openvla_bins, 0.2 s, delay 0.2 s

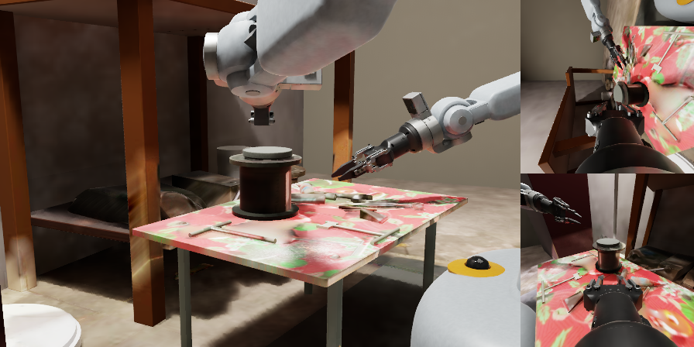R 174 6 1137, -88 46 -13, -23 -17 96, 40. L 10 -108 939, 7 14 99, -2 99 -14, 25. Camera 277, 0 -98 -18

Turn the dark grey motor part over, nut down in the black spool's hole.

done
